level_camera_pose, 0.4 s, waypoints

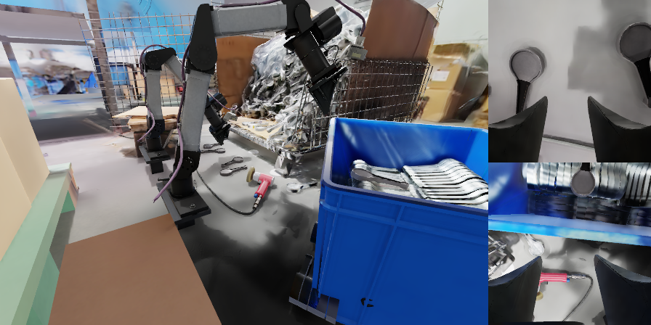R 233 93 626, 58 80 -17, -25 -2 -97, 62. L -128 345 1107, 44 86 26, 42 6 -91, 48. Camera 438, 0 39 92, 100 0 0
R558523406558580483475498403062 L468586527544586526542506409048

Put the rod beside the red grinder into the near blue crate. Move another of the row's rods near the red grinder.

R530528428558581491485499401054 L460592547547587515516508402054
